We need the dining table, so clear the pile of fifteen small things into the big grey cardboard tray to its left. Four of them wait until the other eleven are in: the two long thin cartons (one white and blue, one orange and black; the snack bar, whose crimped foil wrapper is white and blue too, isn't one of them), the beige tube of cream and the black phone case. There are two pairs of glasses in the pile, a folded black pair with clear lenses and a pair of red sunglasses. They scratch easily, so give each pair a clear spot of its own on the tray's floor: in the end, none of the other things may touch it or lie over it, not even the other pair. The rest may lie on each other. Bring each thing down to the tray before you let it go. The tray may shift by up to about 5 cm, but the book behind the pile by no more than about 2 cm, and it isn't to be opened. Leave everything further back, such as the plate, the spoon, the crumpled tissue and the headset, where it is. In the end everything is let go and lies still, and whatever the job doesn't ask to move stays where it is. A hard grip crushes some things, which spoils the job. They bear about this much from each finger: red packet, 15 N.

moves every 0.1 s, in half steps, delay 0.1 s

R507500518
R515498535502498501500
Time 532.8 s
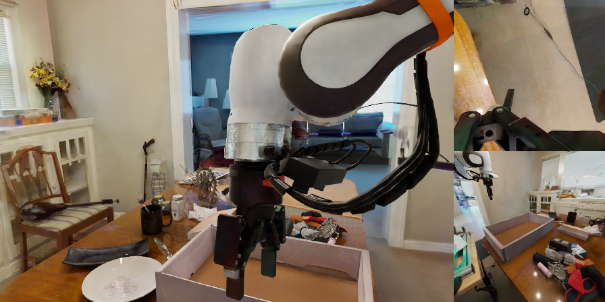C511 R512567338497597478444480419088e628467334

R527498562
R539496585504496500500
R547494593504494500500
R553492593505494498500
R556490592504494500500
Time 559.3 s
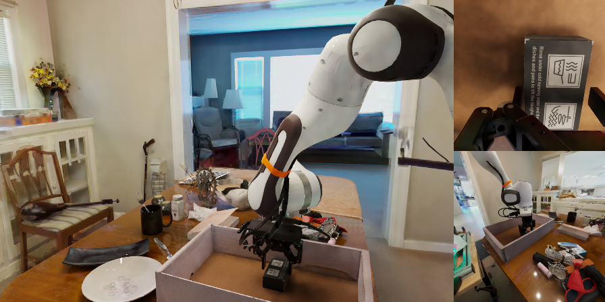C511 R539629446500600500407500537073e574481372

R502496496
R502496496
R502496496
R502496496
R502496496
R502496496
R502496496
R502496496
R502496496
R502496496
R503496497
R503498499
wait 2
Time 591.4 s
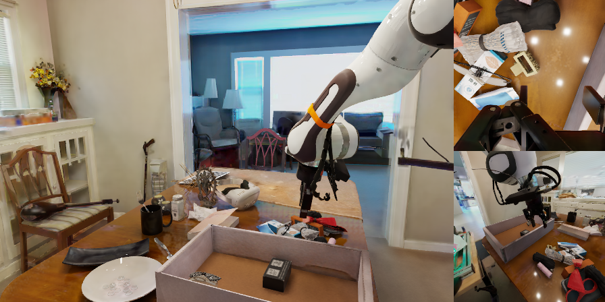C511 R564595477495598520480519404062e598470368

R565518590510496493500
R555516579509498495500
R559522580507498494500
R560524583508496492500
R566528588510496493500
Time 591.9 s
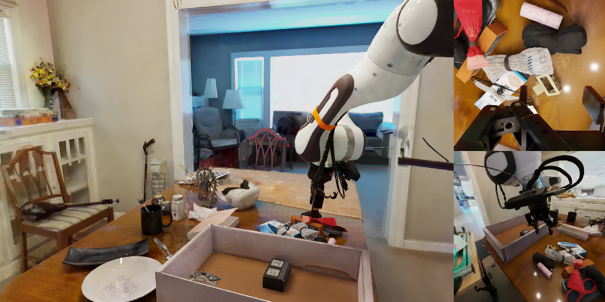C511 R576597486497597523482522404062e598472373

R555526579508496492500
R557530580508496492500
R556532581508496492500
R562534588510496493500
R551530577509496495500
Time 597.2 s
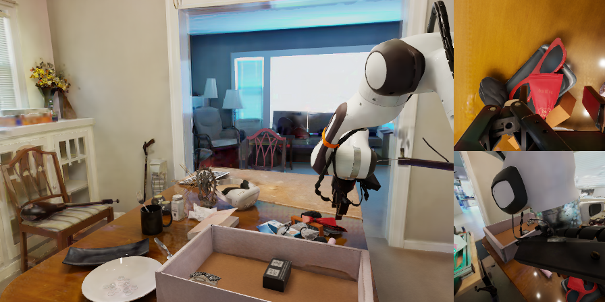C511 R604612513501595532489532406062e598487397

R502546540
R503542538
R502534536
R503532534
R502530531
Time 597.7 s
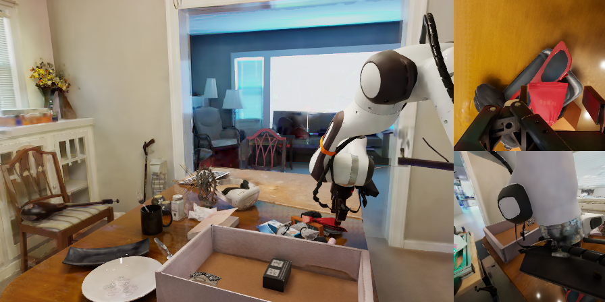C511 R605618515502595532490532406062e598491401

R502530531
R503530523
R502530516
R503526514
R502520516
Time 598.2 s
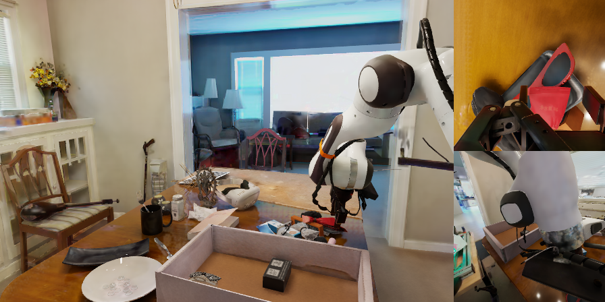C511 R605621516502595532490532406062e598493402

R502516516
R502514516
R502514516
R502514516
R502514516
R503510514
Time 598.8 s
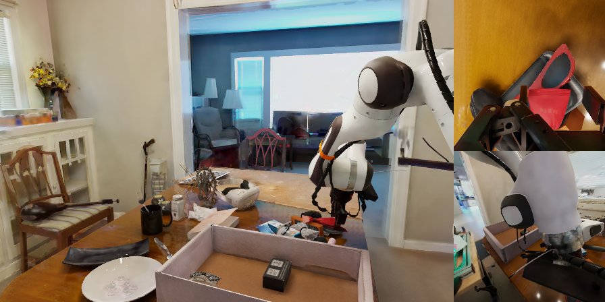C511 R605622516502595532489532406062e598494403

R500506511
R499502506
hold
hold
R499498497
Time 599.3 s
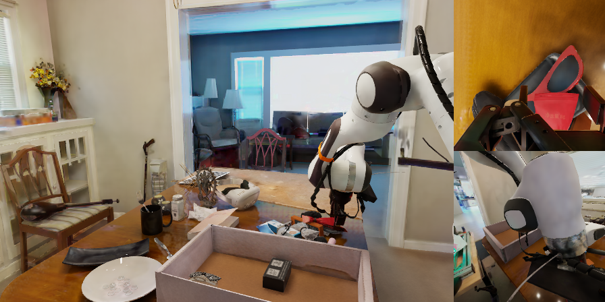C511 R605624518502594533489533406062e598496405

R500498496
R500498496
R500498496
R500498496
R500498496
R500498496
R500498496
R500498496
R500498496
R500498496
R500498496
R500498496
R500498496
R500498496499500502491
R501498494499500502491
R501498494497500501487
R501498494498500499494
R500498496
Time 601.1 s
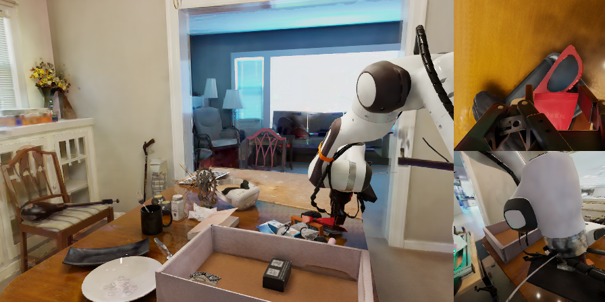C511 R605623518502594533489533406047e598496405

hold
hold
hold
hold
hold
hold
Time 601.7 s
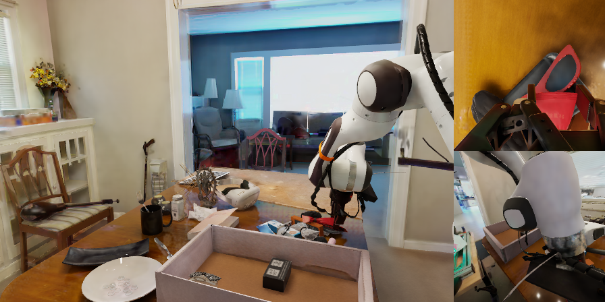C511 R605623518501595532489532406047e598495404

hold
hold
hold
hold
hold
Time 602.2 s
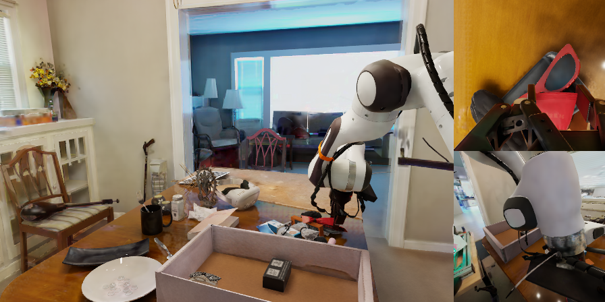C511 R605623518502595532489532406047e598495404

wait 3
R498486499
R499470497
R498450495
R498434490
R497408486
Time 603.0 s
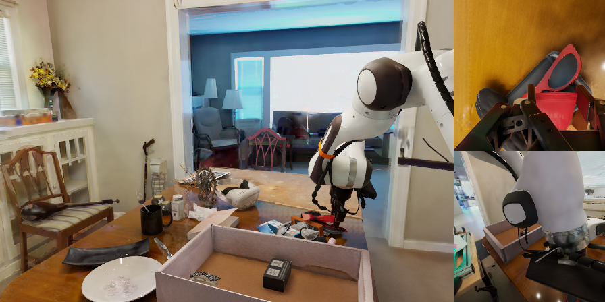C511 R605620518502595532490532406047e598493402

R496390483
R481378463497498503500
R467374446494496504500
R450404426490492502500
R439436414486490503500
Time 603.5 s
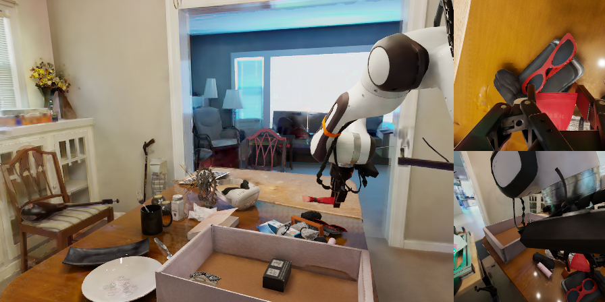C511 R602598514501595530491530405047e599483392

R437464409484488502500
R436482411485486500500
R439486414485486500500
R440486417485486500500
R458486442489490500500
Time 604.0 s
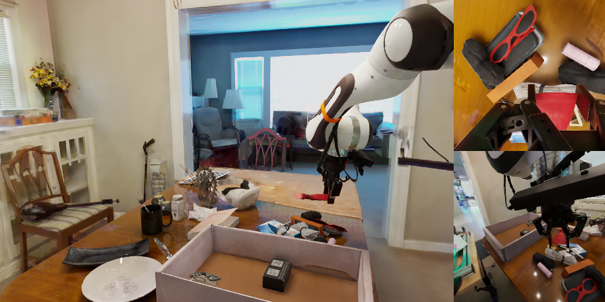C511 R591593500499598520499520402047e599476382

R457484444491490500500
R451482442489490500500
R443482431487488499500
R451484448491492500500
R448482449493492501500
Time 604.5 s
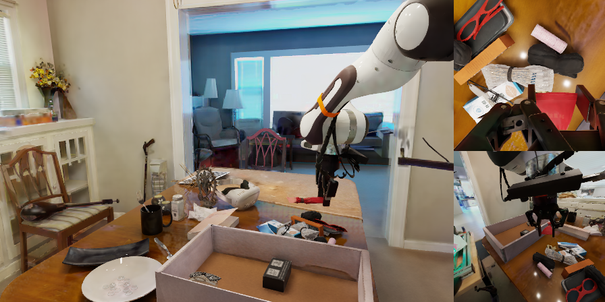C511 R583591488500599510505510401047e600473376

R452484450494492499500
R454484449492490499500
R455484454494490499500
R464486467496492500500
R470488474497494501500
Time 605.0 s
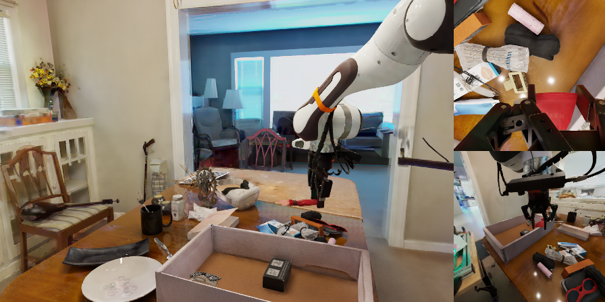C511 R575589478500600504511504401047e600471371

R477490479
R478490481497496501500
R477492483
R478490486
R477492488500496500500
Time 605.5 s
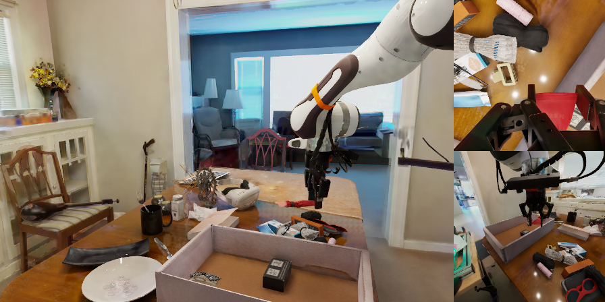C511 R572588474500600501513501401047e601470369

R477492488
R480492491
R483492495
R487492499
R490494502
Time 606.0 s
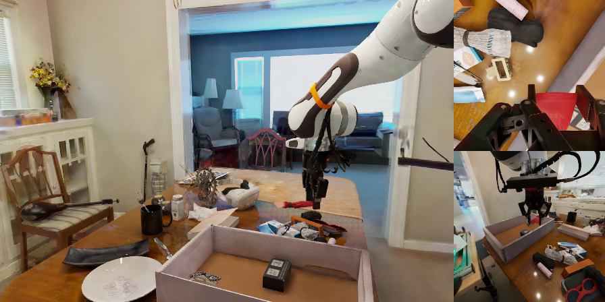C511 R570588471501600500514500401047e601470368

R490494502
R490494502
R492496503
R494496504
R498498504
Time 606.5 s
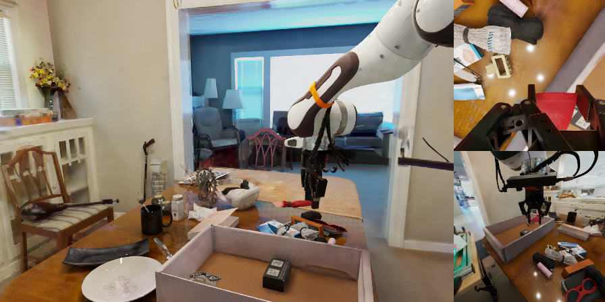C511 R569587471501600500515500401047e601470368

R502500505
R504502506
R502502505
R500502504
R498502504
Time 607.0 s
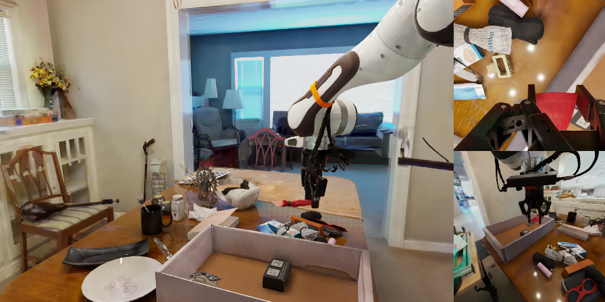C511 R569587471500600500514500401047e601470368

R498502504
R498502504
hold
hold
hold
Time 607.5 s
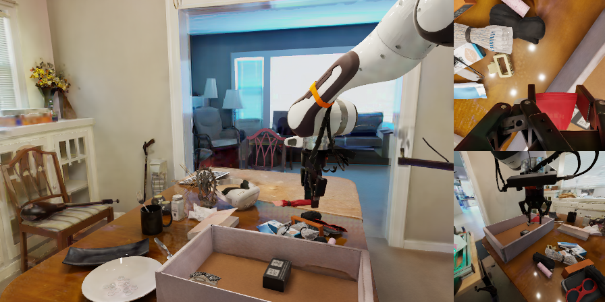C511 R569587472500600501514501401047e601470367

R491504492498492499500
R480504480498486499500
R462506462498472499500
R448504444499462502500
R437502431499456502500
R433500425499452502500
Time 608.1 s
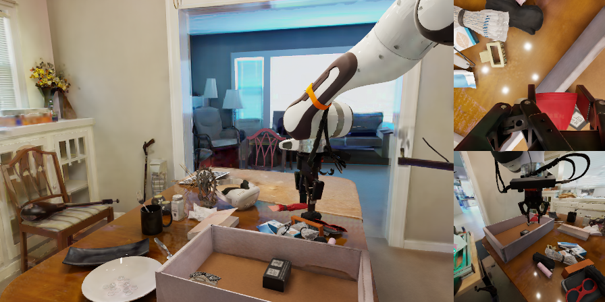C511 R563588467501600500526500403047e601469367

R449496438499462502500
R450496439501460503500
R449496436502458501500
R460498447502464501500
R452498440500462500500
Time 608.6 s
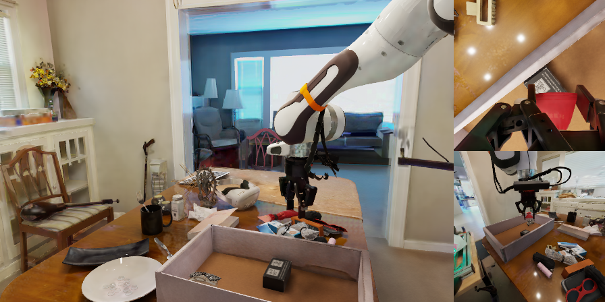C511 R552589456501600500549500413047e601468362

R447498437499458502500
R457498448499464502500
R451498443501462503500
R449498438501458503500
R457498448499464502500
